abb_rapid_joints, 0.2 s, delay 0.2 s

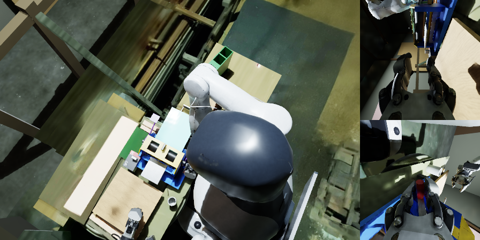R joints -167 83 103 -114 -108 30 12, 159 4 79, -19 76 -63, -2 64 77, 20. L joints 81 -36 -56 -66 115 42 83, 289 266 161, 18 -98 0, 0 0 -100, 34. Camera 150 125 1337, 15 -27 -95, -87 -50 0
T_ROB_R: MoveAbsJ [-167.1,83.1,103.4,-114.2,-107.6,30.1,12.0], vmax, fine, tool0;
T_ROB_R: g_MoveTo 20.4;
T_ROB_L: MoveAbsJ [81.3,-36.1,-56.1,-66.5,115.1,41.8,82.8], vmax, fine, tool0;
T_ROB_L: g_MoveTo 34.4;

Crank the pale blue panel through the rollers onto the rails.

T_ROB_R: MoveAbsJ [-159.1,83.3,106.2,-121.6,-103.5,27.8,11.2], vmax, fine, tool0;
T_ROB_R: g_MoveTo 12.2;
T_ROB_L: g_MoveTo 35.9;
